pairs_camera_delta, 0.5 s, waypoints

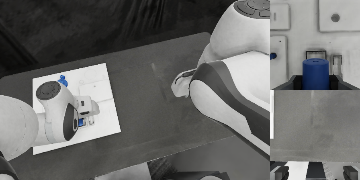R 201 -2 525, 3 46 89, 96 -27 11, 77. L -245 122 747, 1 43 90, 97 -22 10, 32. Camera 790, -1 -43 -90

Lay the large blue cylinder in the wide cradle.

R: grip=+1 | L: position x=+0 y=-2 z=+14 rotation rx=-0.1 ry=-0.4 rz=-0.5 grip=-5
